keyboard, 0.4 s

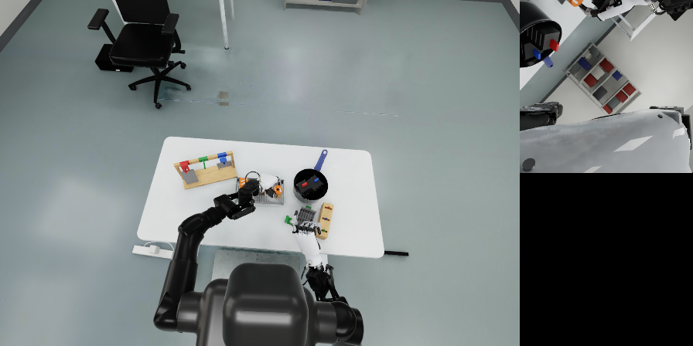R 181 879 247, -6 27 96, -70 -70 15, 85, tips -50 84 194, -50 197 178, -63 128 153, -84 130 144, -104 131 134. L 105 1099 436, 66 72 -22, 31 0 95, 45, tips 39 119 193, 42 188 193, 56 130 159, 76 134 150, 96 137 141. Camera 1147, 2 90 43, 100 -2 0

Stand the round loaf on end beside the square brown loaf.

R> z4 L> a3 f3 w3 q1 j1 x45
